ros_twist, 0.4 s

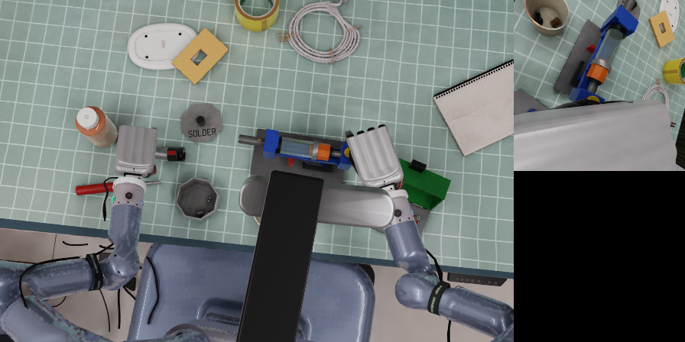R 427 -140 170, 25 41 -87, 83 37 42, 0, tips -11 85 138, -27 100 135, -27 76 81, -46 82 80, -64 89 75. L 394 261 60, 18 -25 -95, 98 8 17, 46, tips 14 60 145, 28 122 143, 26 80 79, 43 82 74, 61 89 69. Camera 141 7 1386, 18 2 -98, 13 -99 0

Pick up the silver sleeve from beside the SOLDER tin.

right_twist: {linear: {x: -0.053, y: -0.062, z: 0.004}, angular: {x: -0.65, y: -0.33, z: 0.15}}
right_gripper: {position: 0.013}
right_thumb: {thumb_x: -0.001, thumb_y: -0.007, thumb_z: 0.004}
right_index: {index_x: -0.001, index_y: 0.006, index_z: 0.005}
right_middle: {middle_x: 0.000, middle_y: 0.000, middle_z: 0.000}
right_ring: {ring_x: 0.000, ring_y: 0.000, ring_z: 0.000}
right_little: {little_x: 0.000, little_y: 0.000, little_z: 0.000}
left_twist: {linear: {x: 0.009, y: -0.012, z: -0.047}, angular: {x: 0.00, y: 0.00, z: -0.01}}
left_gripper: {position: 0.040}
left_thumb: {thumb_x: 0.000, thumb_y: 0.000, thumb_z: 0.000}
left_index: {index_x: 0.000, index_y: 0.000, index_z: 0.000}
left_middle: {middle_x: 0.000, middle_y: 0.000, middle_z: 0.000}
left_ring: {ring_x: 0.000, ring_y: 0.000, ring_z: 0.000}
left_little: {little_x: 0.000, little_y: 0.000, little_z: 0.000}
